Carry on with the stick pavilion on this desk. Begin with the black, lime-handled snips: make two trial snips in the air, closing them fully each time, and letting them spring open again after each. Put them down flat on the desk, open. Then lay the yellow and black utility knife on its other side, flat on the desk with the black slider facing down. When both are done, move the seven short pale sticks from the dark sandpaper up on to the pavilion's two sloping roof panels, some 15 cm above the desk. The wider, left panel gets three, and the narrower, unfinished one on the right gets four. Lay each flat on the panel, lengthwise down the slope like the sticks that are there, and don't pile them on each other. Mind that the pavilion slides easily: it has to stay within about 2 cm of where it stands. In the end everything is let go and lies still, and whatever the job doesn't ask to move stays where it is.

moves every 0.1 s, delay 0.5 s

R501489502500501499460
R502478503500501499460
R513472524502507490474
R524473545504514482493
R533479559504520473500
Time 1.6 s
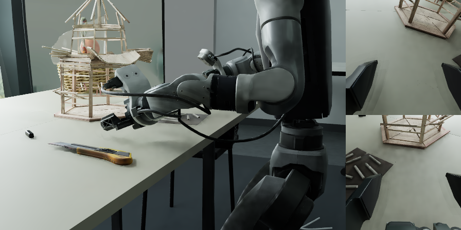C511 R507540532410535474473502596083e591517527 L471543464447531579578481560083e541523417

R536484562503523470500
R539489561500523470500
R542491559498522472500
R535492545497517480500
R525492532497511488500
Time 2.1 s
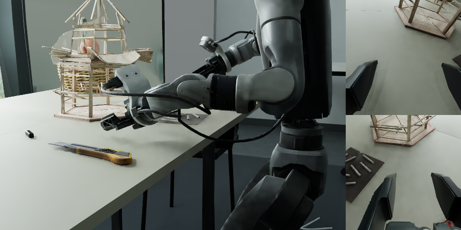C511 R513531544416553487485500599044e591511534 L471543464447531579578481560083e541523417

R512495516498506496500
R505495509500503499500
R501496504
R501496504
R501496504
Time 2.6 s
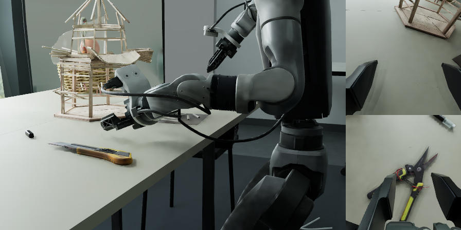C511 R528527565440580506510500599044e588499546 L471543464447531579578481560083e541523417

R501496505
R501497504
R500498503
R500499501
hold
hold
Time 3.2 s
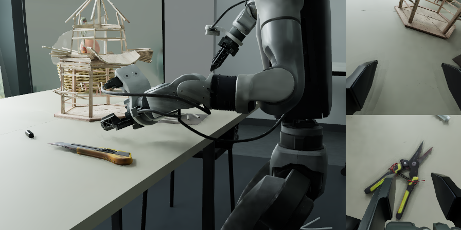C511 R529526567441580507512501599044e588496547 L471543464447531579578481560083e541523417

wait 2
R510505497500501499493
R520510494499502497493
R536523489499505494500
R544531486499506492500
R529531492500505494500
R507524500502502498500
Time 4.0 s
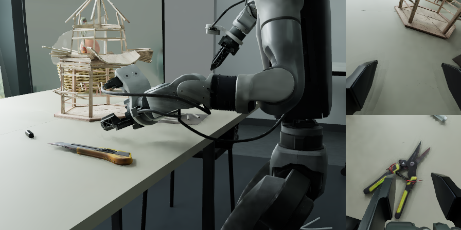C511 R530527567441581507513501599042e591497545 L471543464447531579578481560083e541523417

R495514503
R499511500e501499500
R500504500e502496501
R500503498
R501503498
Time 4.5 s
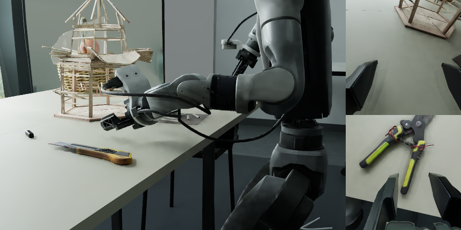C511 R543538563449585509519502598038e599500540 L471543464447531579578481560083e541523417

R501503498
R501502499
hold
hold
hold
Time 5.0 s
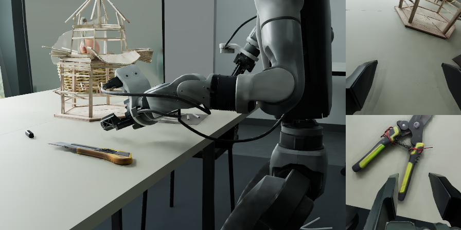C511 R542540563449586510520501598038e599501539 L471543464447531579578481560083e541523417

hold
R497507501
R493515501
R490522502
R491524504
R495520503
R497514502
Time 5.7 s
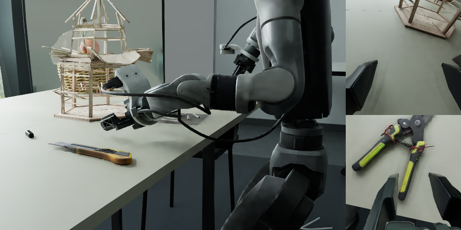C511 R542541563450586509519501598038e598501539 L471543464447531579578481560083e541523417

R499506502
R499502502
R499499501
hold
hold
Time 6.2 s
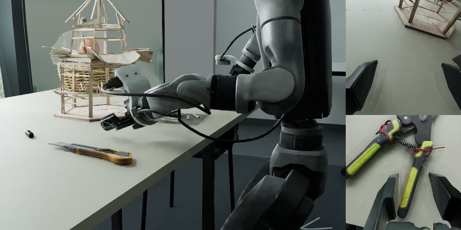C511 R539549563450586508520502598038e596504539 L471543464447531579578481560083e541523417

R499499501501500500462 L502492502500501500460
R499499501501500500462 L505484503500501500460
R499499501501500500476 L522484517500508503460
R500500500500500500484 L538490528500515505460
R499489500500500500484 L549495538501522507461
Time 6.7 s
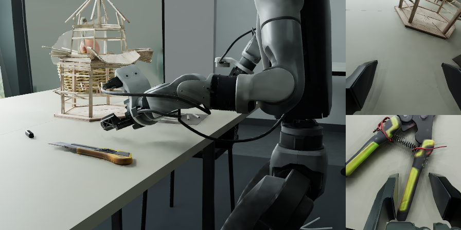C511 R539550563450586508519502598038e596504539 L471543464447531579578481560083e542522417

R499477499500499500484 L552496541502526509476
R485467479501490504490 L553493541502528510500
R469462459501482509486 L554490540503529510500
R457470441500473513486 L554485540503529509500
R456479435499469513486 L553483540503528508500
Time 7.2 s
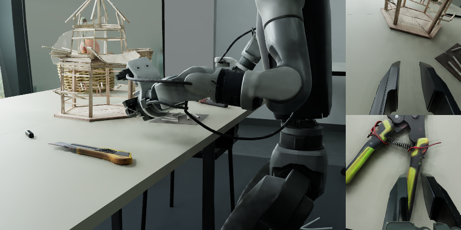C511 R539550564450586509520501598016e596504539 L482539471458530586586483548004e544522416

R458488434498470511490 L548483542503524507500
R458489433497471511490 L544486544503520505500
R469493447497480508490e477503507 L531494537502512502500
R480497461498487504490e482500506 L520500529500506500500
R490498478498493502490 L510503515
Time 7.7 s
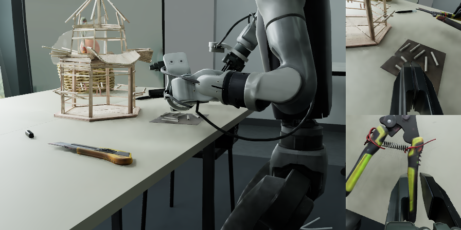C511 R529538548441581497495500600014e592504541 L503534489492522597599495509000e545523417

R494498487498496501490 L505502507
R498498494 L503501502
R497497496 L502500502
R497497497 L502499502
R496496497498499502490 L502499502
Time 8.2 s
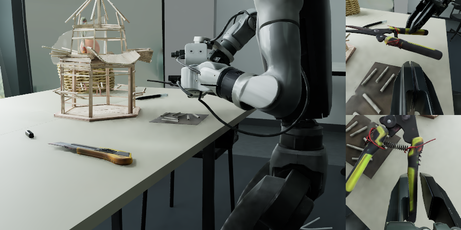C511 R516535529437574478468500595014e584506543 L515531503508520598600499492000e542525422

R497497497
R498498498
hold
hold
hold
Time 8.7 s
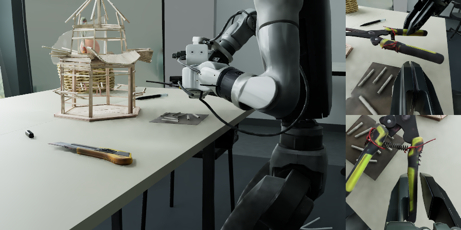C511 R516535528437575478467500594014e583506543 L515531504509520598600499492000e541525422

hold
L501501509500501500500
L502502519500503500500
L505505530500503500500
L507510534499503499500
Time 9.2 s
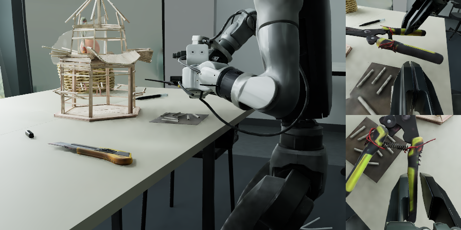C511 R516534528437574476466501594014e583506543 L515531504509520597600499491000e540526424

L508510532498503499500
L507510526498502499500
L505510517497501499500
R500499498 L504509511
R499499498 L502507505
R499499498 L501506502
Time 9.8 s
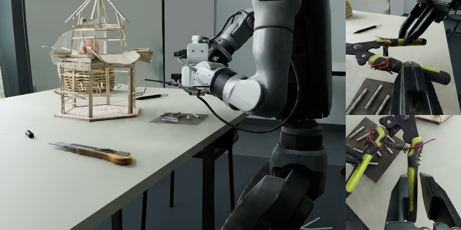C511 R516535529437574478467501595014e583506543 L517531516513518598599501487000e537527431

R499499498 L500506501
L500506500
L500506500
L500506500
L500506500
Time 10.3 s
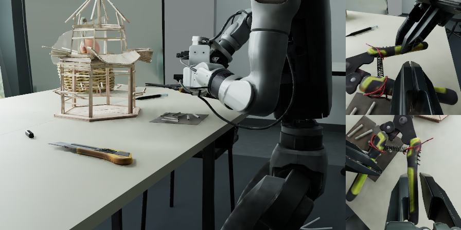C511 R516535529437574478467501595013e583506543 L518532521514518597599501486000e536528436

L500505500
L500504499
L500502499
hold
hold
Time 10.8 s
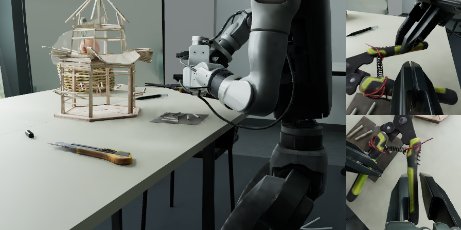C511 R516535529437574478467501595014e583506543 L518532521514519597599500486000e536528436

hold
hold
hold
R500501502
R500501502 L501499502
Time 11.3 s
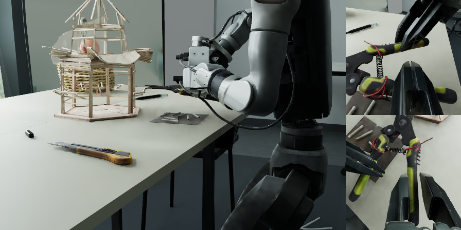C511 R516535528437574477467501594014e583506543 L518533521514520597599500486000e536528436

R500501502 L501500503
R500500502 L501500503
R500500502 L500499503
L500499502
L500498501
L501498501
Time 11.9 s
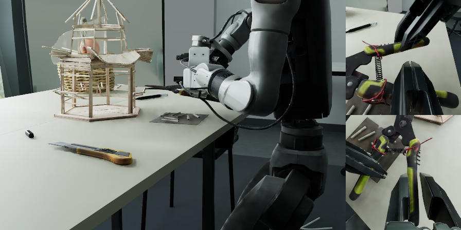C511 R516534528437574476466501594014e583506543 L518533521513520597599499486000e536528436

L501498501
L500498501
hold
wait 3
L501499502
L501499504
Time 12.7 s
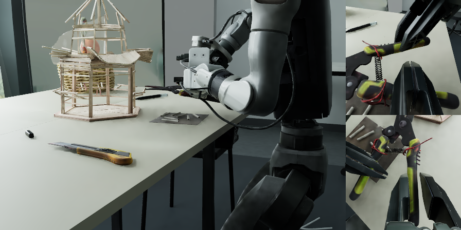C511 R516535528437574477467501594014e583506543 L518534522513521597599499486000e536528437

L501500503
R501501501
R502502501
R501502501
R501501501
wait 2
L497497492
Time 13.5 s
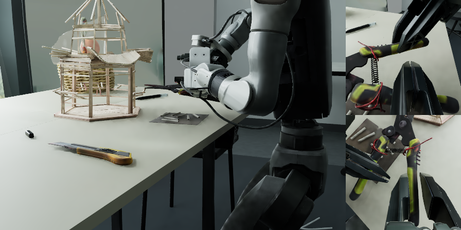C511 R515534528436573476466501594014e582506543 L519534523514521597599499486000e536528436

L495496484
L491492471
L488492463
Re504493504 L489490464
Re504492504 L491490469
R500501498491501502490 L494493480503501500500
R499501495482501504490 L496497488
R498498500481502505490 L498499495
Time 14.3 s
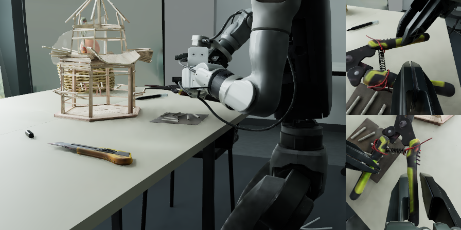C511 R515534528436573476466501594014e583506543 L516533514513522597599499487000e536527432

R494494503482503506490 L498503495
R496494502489502504490 L499502496
R498497502495501502490 L499501497
R499497502 L499500498
R499498501 L499499498
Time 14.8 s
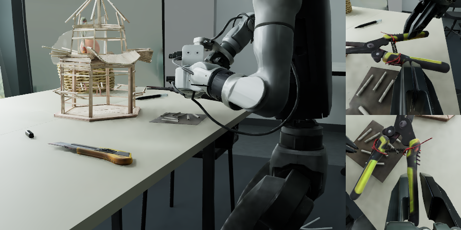C511 R516535527435568466468515593014e586505543 L514532506514520597599499486000e537526425

L499499498
L499499498
hold
hold
hold
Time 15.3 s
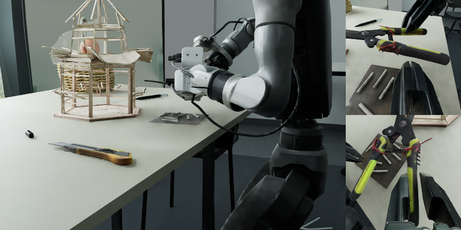C511 R515534527433563461468523592014e588505542 L514533506514520597599499486000e538526425

hold
hold
hold
L502500505
L503500510
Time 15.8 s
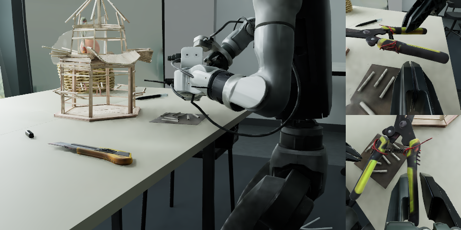C511 R515534527432563461469523592014e588505542 L513533505514520597599499486000e538526425

L504501513
L504502514
L504504513
L504503514
L504503513
R500500498 L505502513
R501500497 L504502509
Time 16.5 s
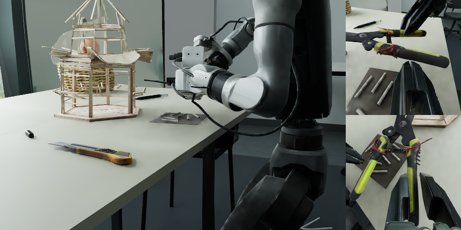C511 R515534527432563461469523592014e588505542 L515532508514519597599499485000e537526426

R501500497 L502502505
R500500498 L500501503
R500500498 L500501502
R500500498 L500501502
L500501502
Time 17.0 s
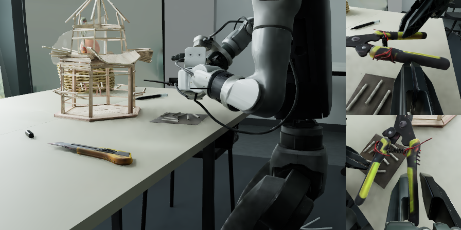C511 R515534528432563463469522593014e588505542 L516533513514520597599499486000e537527429

L500501502
hold
hold
hold
hold
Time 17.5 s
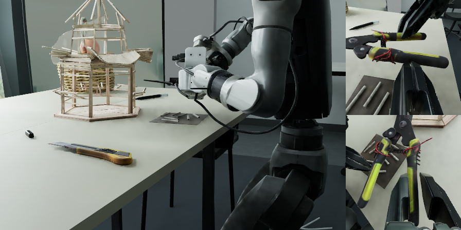C511 R515534528432563462469522592014e588505542 L516533513515520597599499485000e537527430

L501501506
L503501511
L505502517
L506502518
L505502515
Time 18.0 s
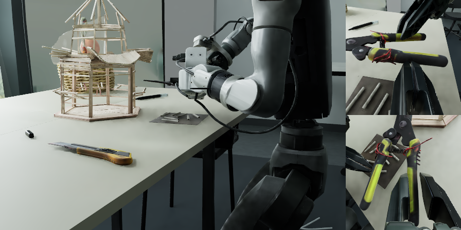C511 R515534528432563462469522592014e588505542 L516533513515520597599499485000e537527431

L505502510
L504501505
R501499497 L504500503
R501498496 L504499502
R500498496 L504499502
